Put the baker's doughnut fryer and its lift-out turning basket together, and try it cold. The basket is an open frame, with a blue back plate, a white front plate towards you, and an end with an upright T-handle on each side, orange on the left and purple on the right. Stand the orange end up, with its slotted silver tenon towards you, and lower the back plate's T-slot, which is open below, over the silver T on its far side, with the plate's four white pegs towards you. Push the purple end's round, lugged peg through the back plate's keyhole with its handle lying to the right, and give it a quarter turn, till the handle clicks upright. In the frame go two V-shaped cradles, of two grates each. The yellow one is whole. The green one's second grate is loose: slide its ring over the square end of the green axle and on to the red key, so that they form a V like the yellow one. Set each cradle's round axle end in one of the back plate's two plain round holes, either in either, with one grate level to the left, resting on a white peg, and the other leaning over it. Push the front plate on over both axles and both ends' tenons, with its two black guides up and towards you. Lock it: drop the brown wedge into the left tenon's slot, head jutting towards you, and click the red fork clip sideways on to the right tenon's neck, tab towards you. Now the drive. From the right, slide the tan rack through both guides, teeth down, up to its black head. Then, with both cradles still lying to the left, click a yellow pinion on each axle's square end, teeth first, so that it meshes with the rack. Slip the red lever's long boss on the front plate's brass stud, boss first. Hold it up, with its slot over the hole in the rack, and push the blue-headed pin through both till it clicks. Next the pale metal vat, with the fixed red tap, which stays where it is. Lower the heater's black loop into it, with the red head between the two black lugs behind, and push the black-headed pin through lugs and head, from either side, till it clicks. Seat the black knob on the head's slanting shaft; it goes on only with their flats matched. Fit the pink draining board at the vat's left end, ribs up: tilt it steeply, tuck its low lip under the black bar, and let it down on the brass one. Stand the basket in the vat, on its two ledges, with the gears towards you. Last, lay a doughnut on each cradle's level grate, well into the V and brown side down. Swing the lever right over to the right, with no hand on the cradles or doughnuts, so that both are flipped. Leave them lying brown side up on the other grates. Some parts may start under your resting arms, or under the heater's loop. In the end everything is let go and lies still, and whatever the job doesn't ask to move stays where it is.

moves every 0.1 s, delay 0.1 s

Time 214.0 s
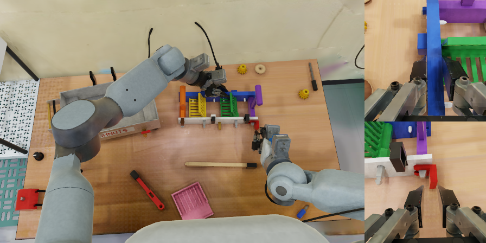C568 R568731337498570572600500502019e644634255 L545731373571571501502500400016e442649302

R505490475496476496514
R504492479496471496500
R509496481496471494500
R510497483496472494500
R510498485496472495500
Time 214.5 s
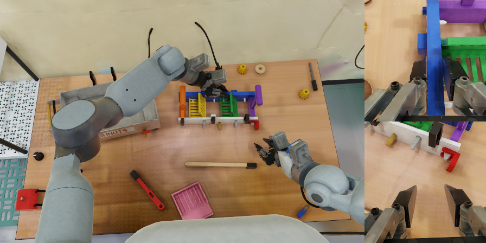C568 R567726325469575558586496551036e649618237 L545731373571571501502500400016e442649302

R511498488496471495500
R511499488496471494500
R511499489497472494500
R510500487497472495500
R508501487496471496500
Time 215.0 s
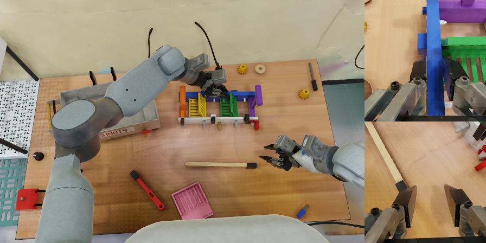C568 R569726315451582529544495589036e650614232 L545731373571571501502500400016e442649302

R505504487497474496500
R503506488498477496500
R500507489498484497500
R499507495499491499500
R500505497499496499500
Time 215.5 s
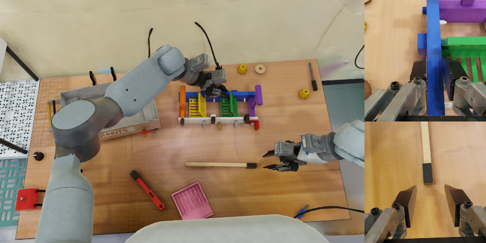C568 R569728308449586504505498600036e649618238 L545731373571571501502500400016e442649302

R502503499
R503502500
R502501500
R502501500
R502501500
R502501500
R502501500
R502501500
R502501500
hold
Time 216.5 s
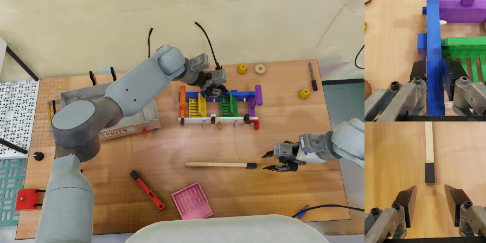C568 R569729307450586502502499600036e649618240 L545731373571571501502500400016e442649302

hold
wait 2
R498504500
R495509500
R490516500
R488521499
